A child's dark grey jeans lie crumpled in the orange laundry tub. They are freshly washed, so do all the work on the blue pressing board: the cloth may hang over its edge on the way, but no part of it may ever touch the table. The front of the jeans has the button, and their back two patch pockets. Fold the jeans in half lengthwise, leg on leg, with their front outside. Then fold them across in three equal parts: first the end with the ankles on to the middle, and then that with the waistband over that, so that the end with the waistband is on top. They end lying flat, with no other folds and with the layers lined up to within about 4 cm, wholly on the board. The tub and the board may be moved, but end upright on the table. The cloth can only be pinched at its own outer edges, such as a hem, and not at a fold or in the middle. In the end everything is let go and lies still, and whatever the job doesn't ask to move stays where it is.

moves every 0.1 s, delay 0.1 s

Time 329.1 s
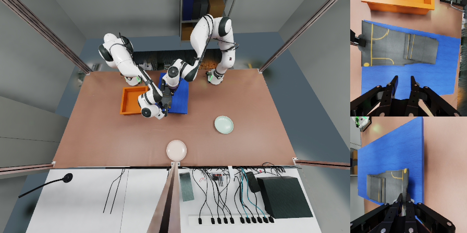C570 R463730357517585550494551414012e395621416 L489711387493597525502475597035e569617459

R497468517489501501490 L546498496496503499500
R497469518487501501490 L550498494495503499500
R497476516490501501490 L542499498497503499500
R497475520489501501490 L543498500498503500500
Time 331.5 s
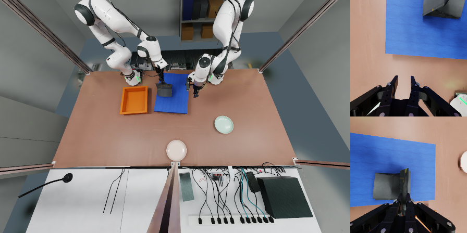C570 R466701409511596474495474404012e357596473 L540705372500600500504500600035e596602474

R500512535484501499490
R500515532484502499490 L498499500
R500515527484502500490
R501518525483502500490
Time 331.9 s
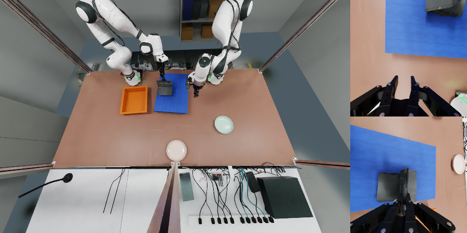C570 R466707422511590458496458409012e356597479 L541704373500600499504501600035e595602475

R503521523482501500490
R505520519484501499490
R506526519484501499490
R508529516485501500490
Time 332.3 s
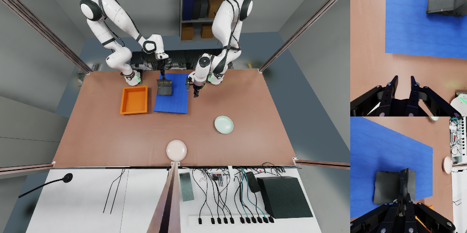C570 R465714430511579440496440420012e360598485 L541704373500600499504501600035e595602475

R509531515487502501490
R510522510493503501490
R513519508498503500490
R515515505
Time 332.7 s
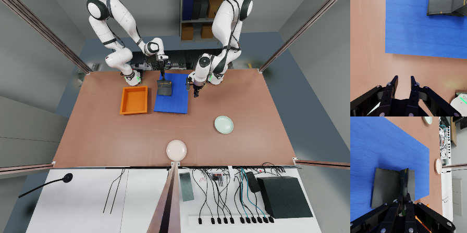C570 R464722434511570429497429430012e366598485 L541704373500600499504501600035e595602475

R514516504502503500490
R513516505502503500490
R512515506503503500490
R511515507504503500490
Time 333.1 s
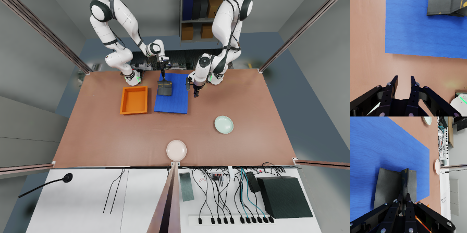C570 R465725434511568427497427432012e371598481 L541704373500600499504501600035e595602475

R510515506504503500490
R509515506504503500490
R509515505504503500490
R509511504504503500490
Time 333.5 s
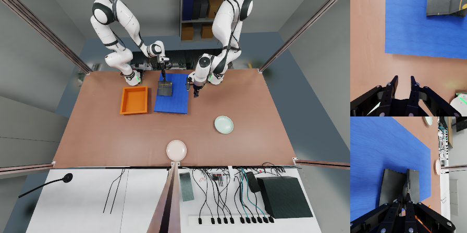C570 R465729436512567427498426432012e376598475 L540705373500600500504500600035e595602475

R510508503504504500490
R511504502504504500490
R511501501503503499490
R511499501503503499490
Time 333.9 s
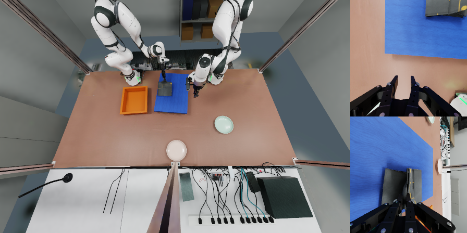C570 R465731436510568428498427431012e378598470 L540705373499600500504500600035e595602474

R510499500502503499490
R508499500502502499490
R506501501
R503502500
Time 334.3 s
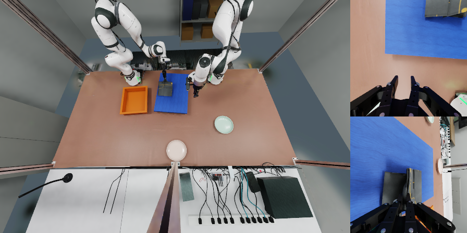C570 R467730436510569428496428431012e380598468 L540704373499600500504500600035e596602474

hold
hold
hold
R499498500
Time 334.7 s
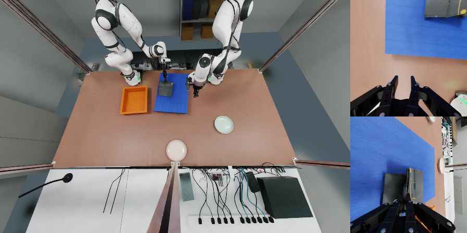C570 R468731436509570429495429429012e381598466 L540704373499600500504500600035e595602474

R499498500
R499498499
R499498499
R499498499
R499498499
R499498499
R499498499
R499498499
R499498499
R499498499
R498498499
R498499500
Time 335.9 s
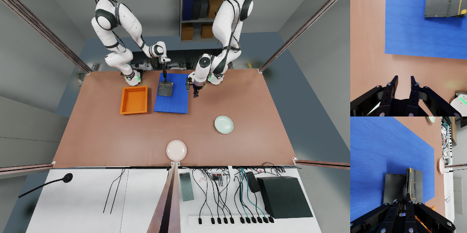C570 R468730436510570429495429430012e380598467 L540705373499600500504500600035e595602474

hold
R499501502
R500501502
R500502502
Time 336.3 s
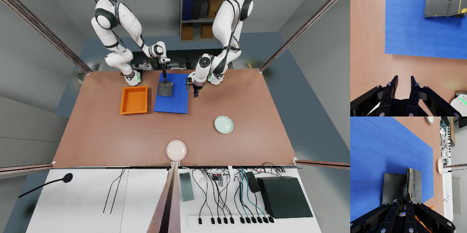C570 R467730436510569428495428431012e380598467 L540705373499600500504500600035e595602474

R500502502
hold
hold
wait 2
R500501501501501500524
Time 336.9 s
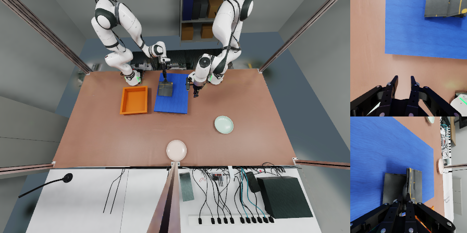C570 R468730436510569428496428430012e380598468 L540705373499600500504500600035e595602474

R500501501501501500524
R495489508501501500524
R491477516501501500514
R487458517503499501523
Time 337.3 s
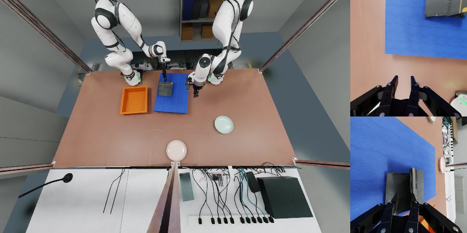C570 R466731440507573432494432426036e376598472 L540704373499600500504500600035e595602474

R484440513503497500522
R480426507507496498522
R476421504511496498508
R471423503515497499500
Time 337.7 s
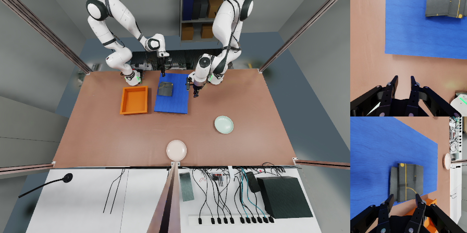C570 R462717445505579439495439421058e360598485 L540704373499600500504500600035e595602474

R465428503518498501500
R472455501513498503500
R480479500508498504500
R488500499503499505500
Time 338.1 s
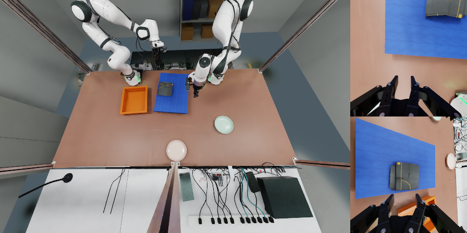C570 R455693446511587453495453412057e335603489 L540704373499600500504500600035e595602474

R491510499502499506500
R492511498502500506500
R494509499502499506500
R496507499501500505500
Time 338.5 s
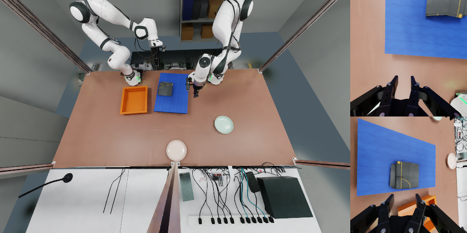C570 R454695446509588453496453412057e333604489 L540704373499600500504500600035e595602474

R498505499501500504500
R500503500
hold
R503497499
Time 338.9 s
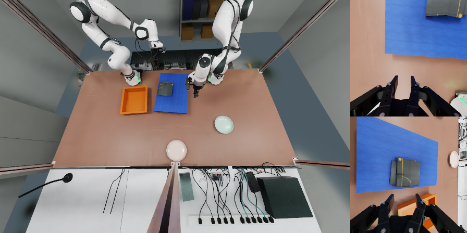C570 R452697446506589454498454411057e334603488 L540704373499600500504500600035e595602474

R503496499
R502497499
R501498499
hold
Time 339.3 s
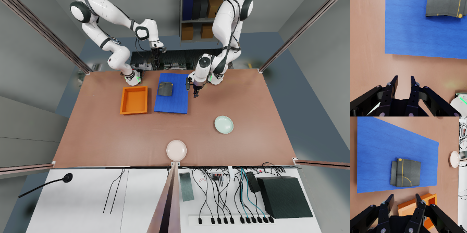C570 R453696446506589454498454411057e335603488 L540704373499600500504500600035e595602474

hold
hold
hold
hold
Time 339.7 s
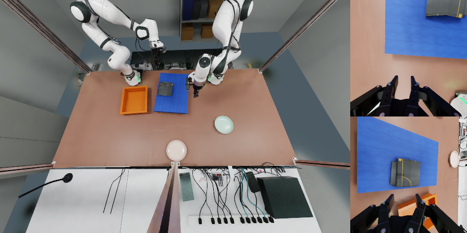C570 R453696446506589454498454411057e335603488 L540704373499600500504500600035e595602474

hold
hold
hold
hold
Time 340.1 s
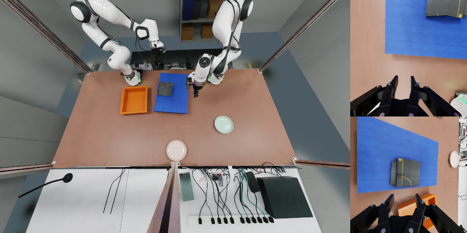C570 R453696446506589454498454411057e335603488 L540704373499600500504500600035e595602474

hold
hold
hold
hold
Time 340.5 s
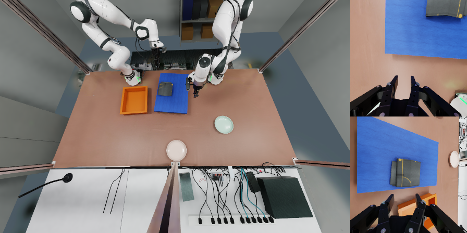C570 R453696446506589454498454411057e335603488 L540704373499600500504500600035e595602474

done
